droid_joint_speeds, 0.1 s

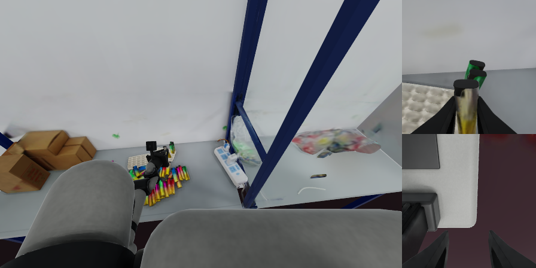R joints 54 19 1 -102 1 45 0, 67 -198 -167, -1 0 -100, 1 -100 0, 38. L joints 16 23 1 -91 27 -1 -17, 555 250 85, 93 -23 -29, -17 -96 23, 19. Torso joints 720. Base. Camera 64 62 717, 70 1 -72, 0 -100 0

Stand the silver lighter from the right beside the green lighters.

[0.00, 0.00, 0.00, 0.00, 0.00, 0.00, 0.00, 0.58, -0.14, -0.26, 0.00, 0.46, -0.24, -0.64, -0.04, 0.84, 0.000, 0.000, 0.000, 0.00]
